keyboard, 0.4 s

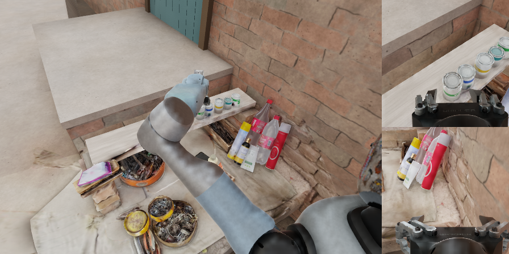R 690 867 502, -27 58 77, 94 0 33, 104. L 50 692 886, 9 77 63, 99 1 -16, 63. Camera 1099, 1 69 72, 100 -1 0

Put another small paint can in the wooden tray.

L> d4 f28 w23 e1
